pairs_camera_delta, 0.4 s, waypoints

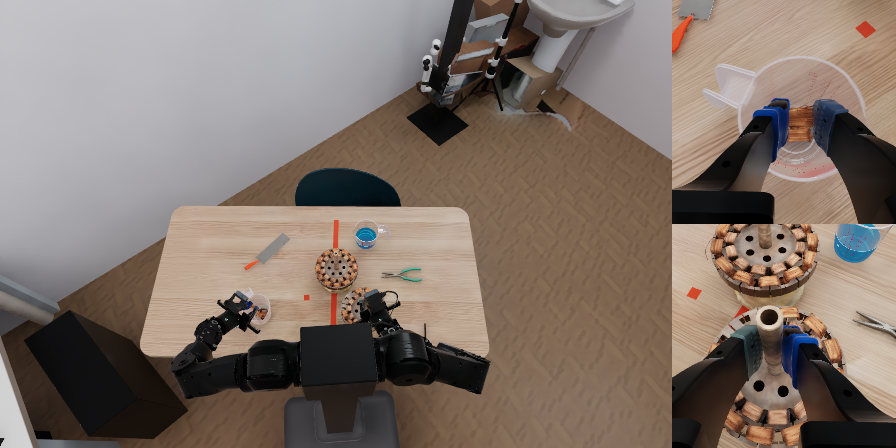R 89 237 1235, -32 -37 87, 91 -38 18, 14. L -269 267 1305, 46 -24 86, 81 50 -30, 17. Camera 1370, -2 -48 -88

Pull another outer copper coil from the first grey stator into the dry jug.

R: position x=+2 y=+9 z=+5 rotation rx=-2.1 ry=+0.3 rz=+0.5 grip=-14 | L: position x=+2 y=-2 z=-1 rotation rx=+0.1 ry=+0.5 rz=+0.0 grip=-17
